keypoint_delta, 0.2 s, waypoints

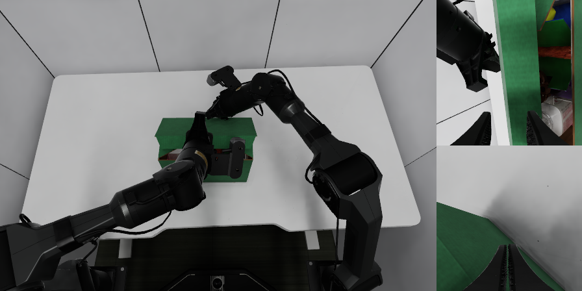R -15 703 432, -58 79 19, 69 36 63, 0. L -33 593 288, 9 71 70, -10 70 -70, 27. Camera 880, 0 91 42, 100 0 0

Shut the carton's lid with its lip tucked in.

R500500500500500500500500500 L499500499496505497496499503
